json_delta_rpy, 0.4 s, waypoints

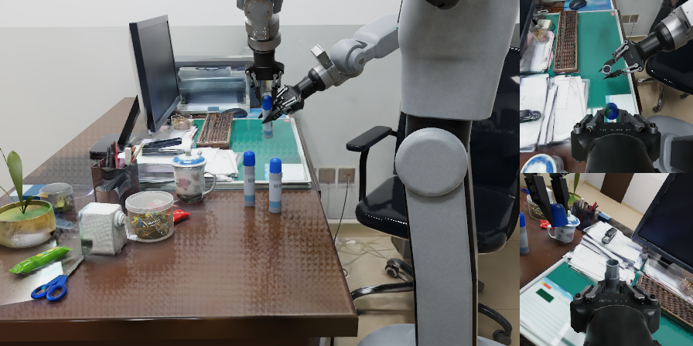R 472 -126 145, 70 44 -55, 68 -64 35, 24. L 416 -9 220, 15 -49 -86, -96 -30 0, 27. Camera -62 1186 488, 36 -87 -34, -92 -38 -1

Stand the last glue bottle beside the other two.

{"right": {"position": {"x": -21.9, "y": 46.8, "z": -5.7}, "rotation": {"roll": -4.5, "pitch": -3.1, "yaw": -1.6}, "grip": 0.00}, "left": {"position": {"x": 0.3, "y": 0.4, "z": 0.1}, "rotation": {"roll": -0.1, "pitch": -0.1, "yaw": 0.0}, "grip": 0.00}}
